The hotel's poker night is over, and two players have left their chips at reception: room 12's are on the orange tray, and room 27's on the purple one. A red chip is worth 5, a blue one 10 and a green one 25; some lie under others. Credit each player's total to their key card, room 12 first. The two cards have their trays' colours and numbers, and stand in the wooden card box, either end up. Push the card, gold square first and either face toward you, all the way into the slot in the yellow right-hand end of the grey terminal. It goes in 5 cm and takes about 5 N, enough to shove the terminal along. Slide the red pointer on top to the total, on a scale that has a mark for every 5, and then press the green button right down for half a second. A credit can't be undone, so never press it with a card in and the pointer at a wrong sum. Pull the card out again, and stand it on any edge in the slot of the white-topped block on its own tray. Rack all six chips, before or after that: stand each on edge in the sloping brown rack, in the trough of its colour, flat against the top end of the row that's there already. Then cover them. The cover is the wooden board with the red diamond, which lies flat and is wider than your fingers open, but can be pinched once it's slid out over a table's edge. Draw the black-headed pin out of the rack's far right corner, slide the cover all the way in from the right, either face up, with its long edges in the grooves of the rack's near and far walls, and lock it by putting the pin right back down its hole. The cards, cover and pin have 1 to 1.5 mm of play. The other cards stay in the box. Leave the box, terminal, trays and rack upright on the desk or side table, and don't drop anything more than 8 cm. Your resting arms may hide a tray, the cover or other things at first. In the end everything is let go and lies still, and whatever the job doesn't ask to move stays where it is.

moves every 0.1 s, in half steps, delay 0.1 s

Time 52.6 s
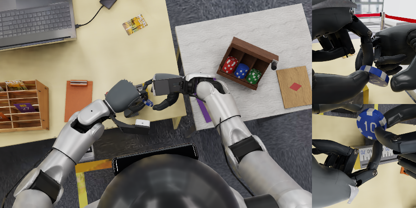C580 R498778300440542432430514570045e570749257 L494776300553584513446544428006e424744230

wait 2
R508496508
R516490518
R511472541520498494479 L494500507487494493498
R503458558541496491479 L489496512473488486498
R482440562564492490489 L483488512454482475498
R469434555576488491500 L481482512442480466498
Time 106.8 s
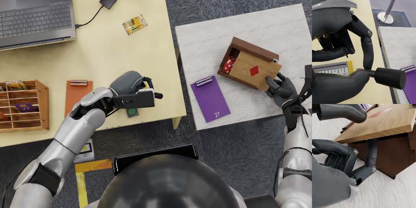C580 R600792326411495546531565569016e604750236 L499766304566571475462503408005e425741236

R547498482
R529498488500500500482
R513498497500500500482
hold
hold
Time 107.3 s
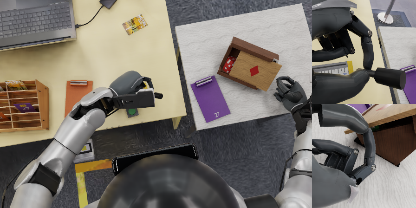C580 R607792323411495546531566569000e608748236 L499766304566571475462503408005e425741236

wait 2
R484498509
R466500515
R453500518
R453500518
R464498514
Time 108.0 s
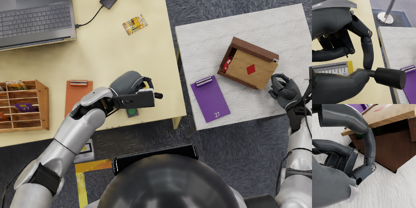C580 R602792326411495546532566568000e605749236 L499766304566571475462503408005e425741236

R473500510
R487500505
R491500502
R496500501
R496500501
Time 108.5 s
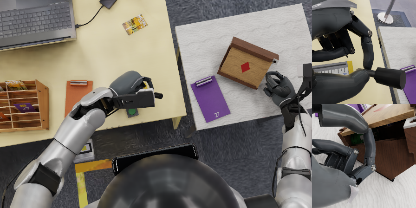C580 R598792327411495546532566568000e603750236 L499766304566571475462503408005e425741236

R496500501
R496500501
R496500501
R496500499
R510500494 L494498501495496497499
R523500489 L485498501487494495499
R523474464502484490534 L473504494475488492499
R511450441506468481534 L461508489467484492499
R469428427513454470522 L457518482461484493499
R431420425516446465505 L456524478458484495499
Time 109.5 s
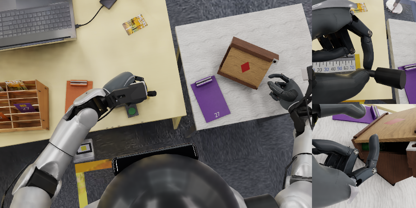C580 R599785320405501531525560576028e609748230 L493766303573561469471487405005e423743233

R398420434520446466500 L462524477466486498499
R385430445522448466500 L472522479471490500499
R372438457524452468500 L485514486484496498499
R368442466527456471500 L495506495
R363450473531458474500
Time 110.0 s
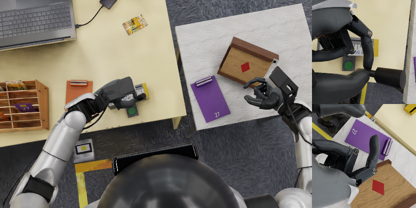C580 R571767306405530489502539592030e615744221 L486770300577551462478465409005e421745228

R359454480532460475500
R353458487534462477500
R352460491537464480500
R349468496541464483500
R349474498543462483500
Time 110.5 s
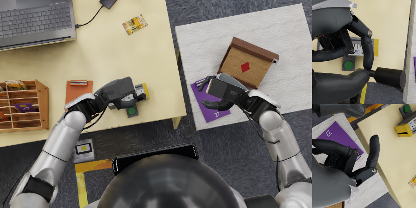C580 R535758301423557473475512596030e606749232 L486770299577551462478465409005e421745227

R348484502549460484500
R347492504553460483500
R378502505545466490500
R410504506538472494500
R457508507519486496500
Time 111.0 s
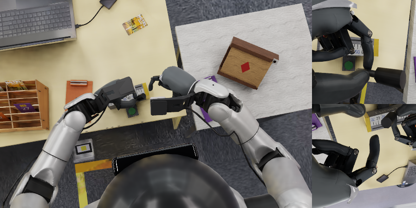C580 R501757301440577479445479581030e589751251 L486770299577551462478465409005e421745227

R485500503504496499500
hold
hold
hold
R493516496
R483530492
